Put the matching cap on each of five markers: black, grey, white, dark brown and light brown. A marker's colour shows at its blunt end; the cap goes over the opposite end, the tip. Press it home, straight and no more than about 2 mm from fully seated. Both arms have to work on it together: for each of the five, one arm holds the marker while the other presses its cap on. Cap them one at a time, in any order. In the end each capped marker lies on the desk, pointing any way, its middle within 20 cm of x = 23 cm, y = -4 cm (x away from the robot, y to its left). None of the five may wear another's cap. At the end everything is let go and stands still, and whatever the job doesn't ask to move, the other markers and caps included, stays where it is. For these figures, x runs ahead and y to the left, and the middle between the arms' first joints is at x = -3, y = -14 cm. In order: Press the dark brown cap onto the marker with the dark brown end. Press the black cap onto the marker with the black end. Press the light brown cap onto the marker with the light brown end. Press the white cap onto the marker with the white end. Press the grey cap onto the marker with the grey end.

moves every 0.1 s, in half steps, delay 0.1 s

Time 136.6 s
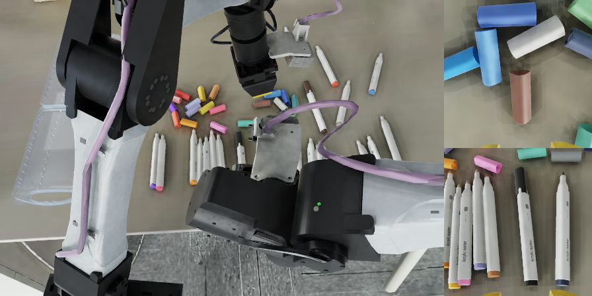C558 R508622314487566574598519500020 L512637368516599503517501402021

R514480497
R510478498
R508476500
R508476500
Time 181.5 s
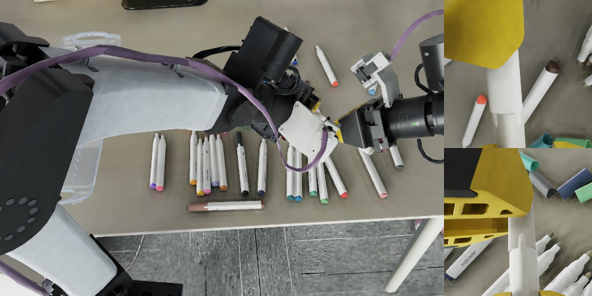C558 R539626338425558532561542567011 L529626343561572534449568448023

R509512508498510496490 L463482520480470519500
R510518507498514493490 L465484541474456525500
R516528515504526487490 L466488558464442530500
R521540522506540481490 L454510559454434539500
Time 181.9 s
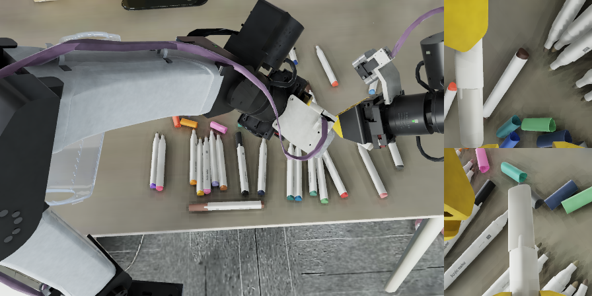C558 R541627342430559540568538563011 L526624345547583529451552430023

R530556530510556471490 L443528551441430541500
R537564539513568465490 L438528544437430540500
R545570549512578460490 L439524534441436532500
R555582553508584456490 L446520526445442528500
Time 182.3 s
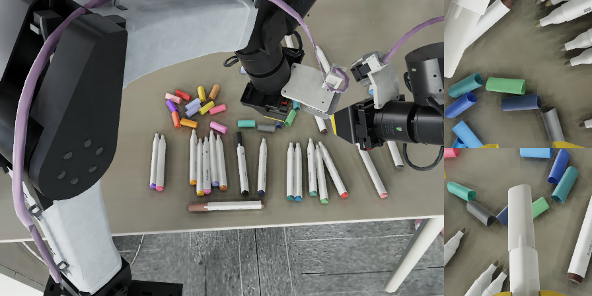C558 R542631346449562559584524548011 L520628352527595513467522408023

R557576547504578457490 L458520513458454522500
R553554543504568463490 L472522510470466515500
R544538529503550473490 L483530506483478509500
R537540513500536479490 L492536514495486506500
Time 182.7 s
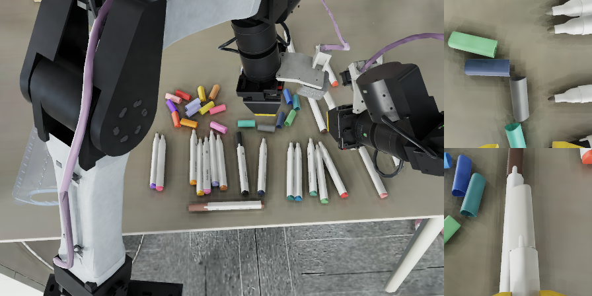C558 R547638354482565574598507517011 L515632352518598497483500401023

R530554497494522483490 L497534521503490503500
R522564491492514485490 L498536523504494501500
R515568489491508489490 L501528525507494501500
R509566490494504492490 L503518530508494500500
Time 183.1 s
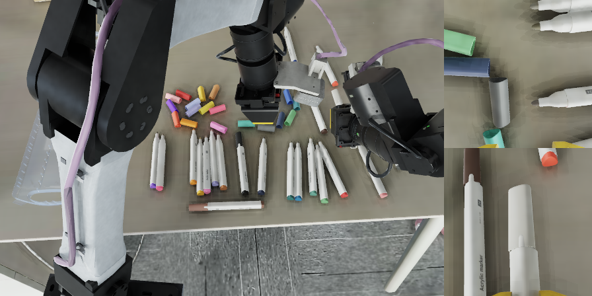C558 R550642354489566575599504511011 L514636351517598495484497401023

R508556488495502493490 L503512530510494501500
R509550487495502493490 L503510530509496502500
R511544485494502492490 L501510528509496502500
R512538484493502490490 L500508527509496502500
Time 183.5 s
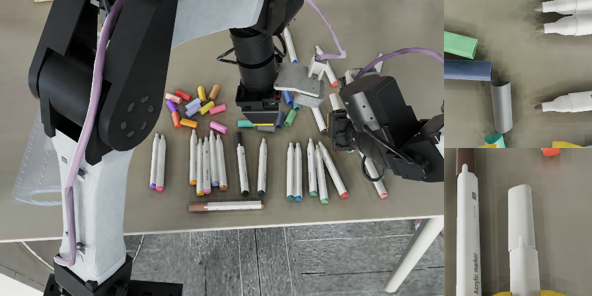C558 R549645355488564576599505511011 L515636351518598495484498401023

R513540482493502490514 L500506527509496502500
R513540482491502489508 L498500523507496501500
R513540482491502489506 L499498516506498503500
R513538482490502491500 L500496511
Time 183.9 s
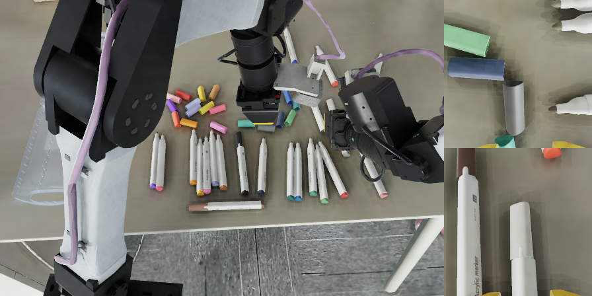C558 R549646355490565576599504511019 L514638354517599498486500401023

R511526485493502493500 L503496506
R507514490496502496500
R505506494
R503504497 L501500496
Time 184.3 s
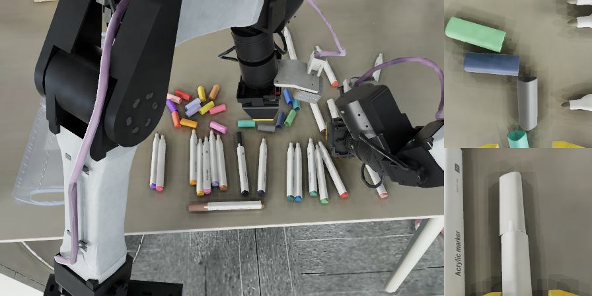C558 R551649353492567574600501510019 L514637355516599499487502401023

R501504499
R501492499
R500482500
R500456500
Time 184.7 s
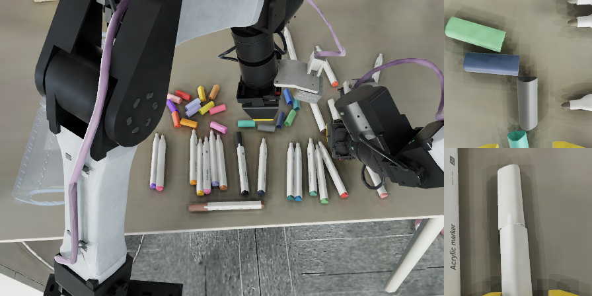C558 R551650353493568573600501509019 L514637355516599499487502401023

R499428501
R497410500
R492398503506498505500
R493404480506498505500
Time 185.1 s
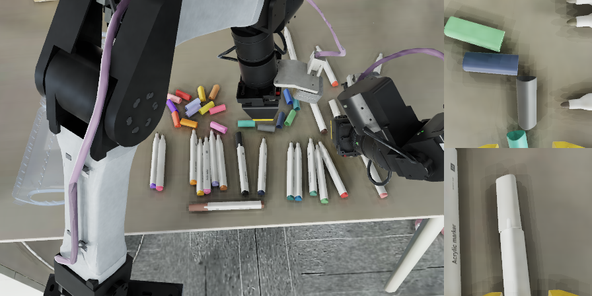C558 R552640352493568573600500510019 L514637355516599499487501401023

R500414456
R504410419
R512406392
R521416392
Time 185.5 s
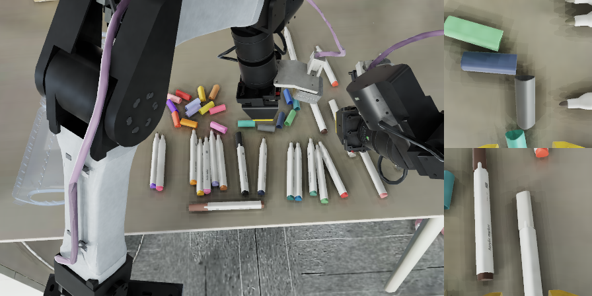C558 R550626339489566574599502513019 L514637355516599499487501401023

R526430404
R530460438498508496500
R527480459498508496500
R522488482500506497500
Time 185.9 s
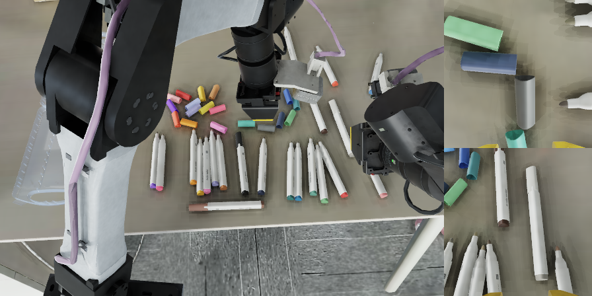C558 R551620330490567574599501512019 L514637355516599499487501401023

R515488492
R510486498
R506484500
R504482498
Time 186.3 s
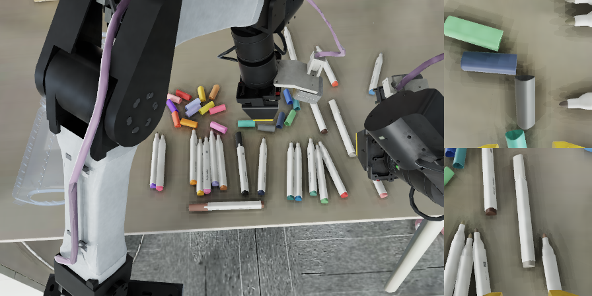C558 R553621329492568573599499511019 L514637355516599499487501401023

R503482500
R503484500
R501490501
hold
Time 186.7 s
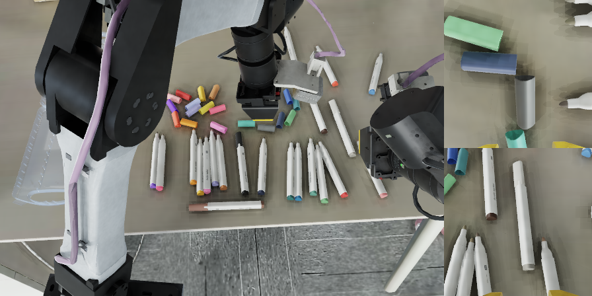C558 R553619329491566574599501511019 L514637355516599499487501401023

hold
hold
R513504498 L500504500
R525506493500502500500 L500508500
R559514486500506500500 L499516499
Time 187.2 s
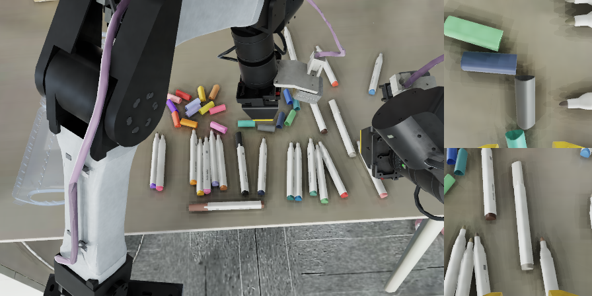C558 R556620327492567574599501510019 L514637355516599499487501401023

R583518484500508500500 L500526497
R590522485500508500500 L500540497
R579520485500506500500 L498552496
R542514490 L498558496
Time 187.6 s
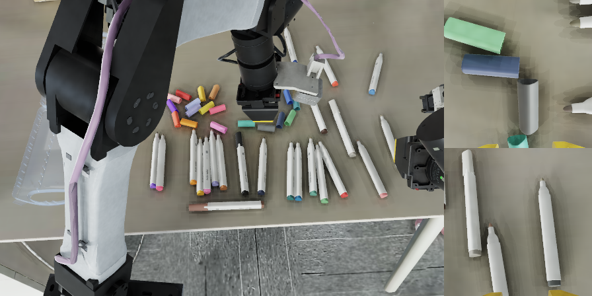C558 R570622325497565576600501503019 L514640355516599499487502401023

R515510495 L499560499
R499508499496494499500 L500552500
R496508499496494499500 L501546501
R496508499496494499500 L500534500
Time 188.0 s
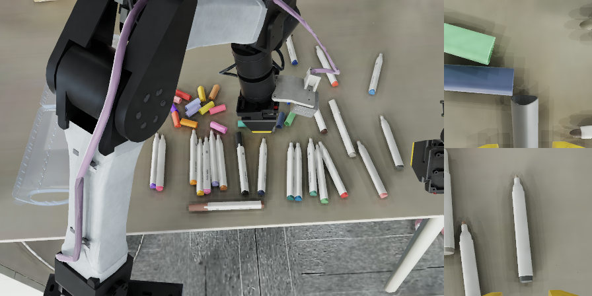C558 R572622324498565576600501502019 L514648355516599499487501401023

R496508499494494500500 L499528499
R494508500494494500500 L498520496
R493508499496494502500 L498518496
R493506499 L495516493
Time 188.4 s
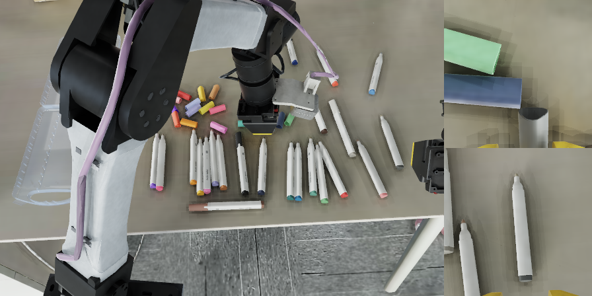C558 R572623324497566575600501503019 L515649355517599500487502401023

R496504499 L495516493
R496500502 L495516490
L495516490
L495514493
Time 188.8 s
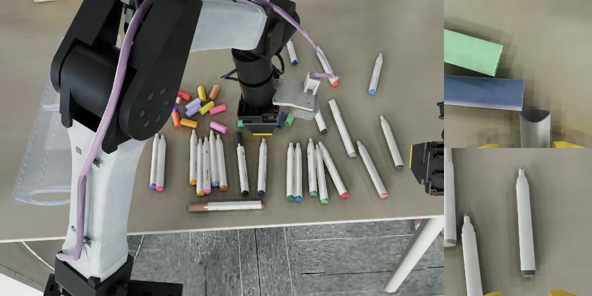C558 R572623324495567574600501505019 L514650355516599499487501401023

L497508497
hold
hold
hold
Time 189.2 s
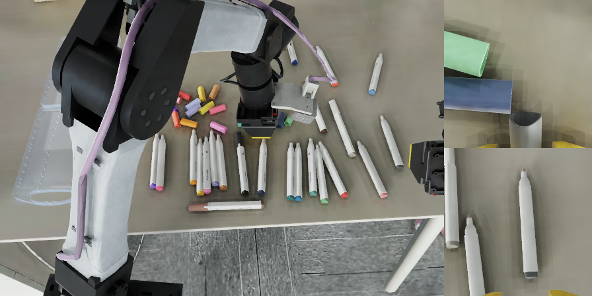C558 R572623324495567574600502505019 L514650354516599499487501401023

R500508508501500499512 L501500499500500497477
R501514520500500497512 L501500499500500497477
R501534547500500497507 L500498500500500500490
R497548568 L500496497500500500490
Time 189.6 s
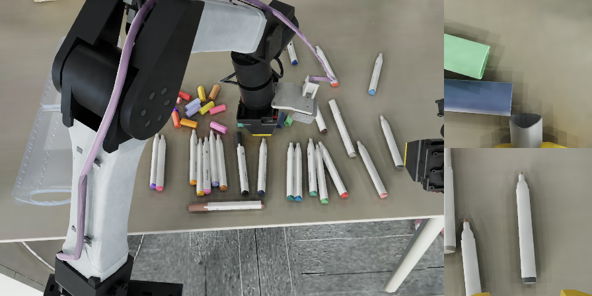C558 R573627328498567574600500503030 L514650354517599499487501401011

R494562589501494501500 L500478497500500500490
R485564605504490504500 L499458499
R477548599510488507500 L499424499
R471530588513486509500 L500392500
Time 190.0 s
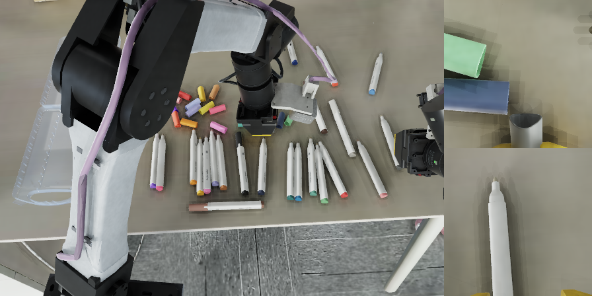C558 R576640340502571570600496501030 L514650353515599497487499401011

R467500565515488511500 L503378506506502497490
R470488548515490511500 L501376501507502495490
R473490532513494509500 L500402500513516495490
R481504521509496505500 L499426501518528498490
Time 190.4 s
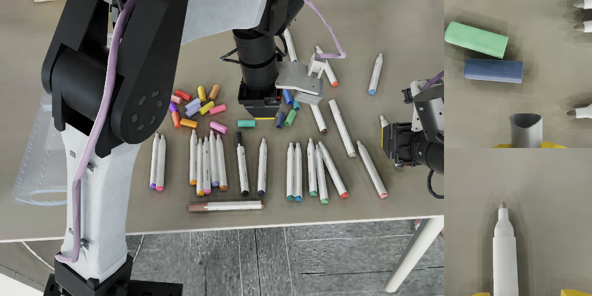C558 R573643346496568573600500505030 L515636355517599499484502401011

R486514515506496503500 L506442511532550492490
R489516509 L511444524545568487490
R492510506 L515444530551578479490
R494504503 L521442539556582475490
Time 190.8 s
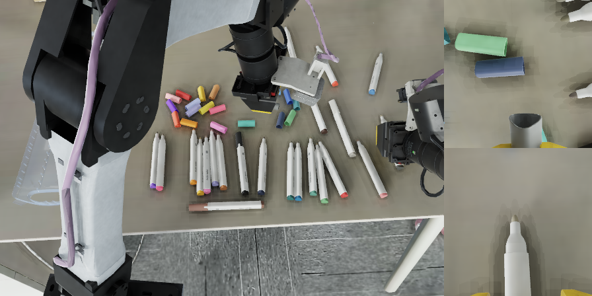C558 R572645348495567574600500506030 L516632356523597507456516412011

R496502502 L524446536548570474490
R496504499 L521450533541558476490
R496504499 L517454526530538482490
R497506497 L514458518521524486490
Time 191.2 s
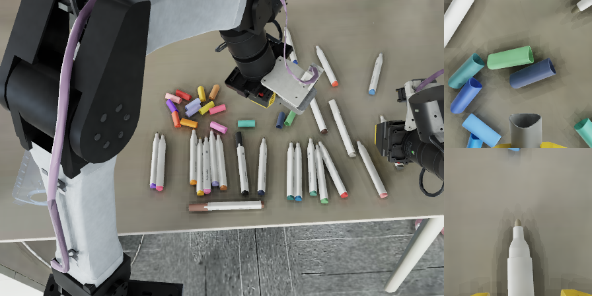C558 R572645348495566575600501506030 L518631359534593512437532429011

R497506497 L509460511515512489490
R499504499 L505462510511506491490
L503464508510502493490
L502464507510502493490
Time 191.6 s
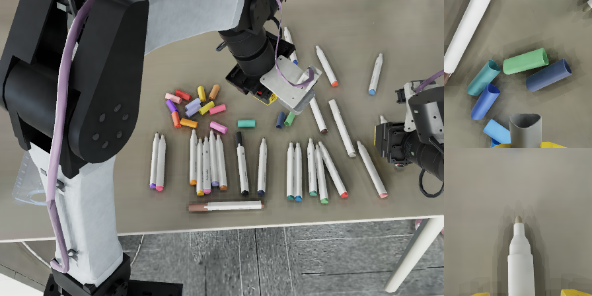C558 R572645348494566575600501507030 L519630359536592513435535433011

L500466506508500494490
L500476506506500497490
L500492503
hold
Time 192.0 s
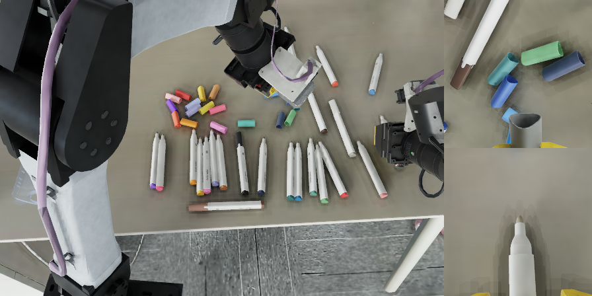C558 R572645348494566575600501507030 L519625360539591516436539434011

hold
hold
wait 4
L500506500
L499506499
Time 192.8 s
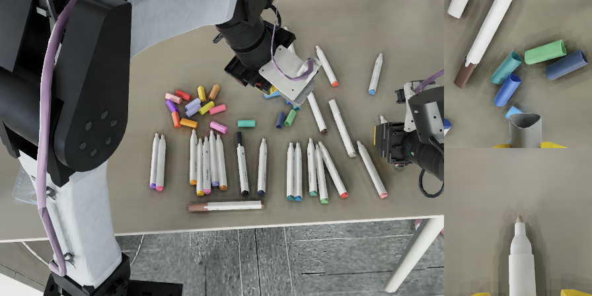C558 R572645348494566575600501507030 L519625360539591516436539434011

L499506499
R500502500 L499506499
R500504500 L500506500
R500512500 L500504500
R499516501
R499518501
R499518501
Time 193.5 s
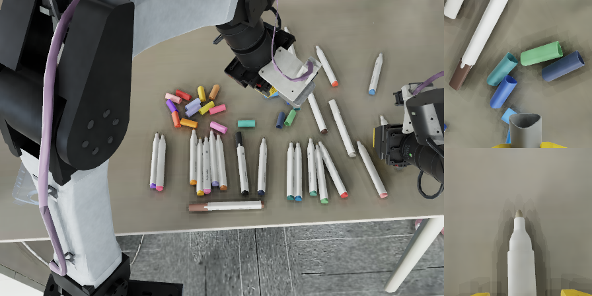C558 R572648348495567574600500507030 L519626360539591516436539434011

R500512500
R501510499
R501504499
hold
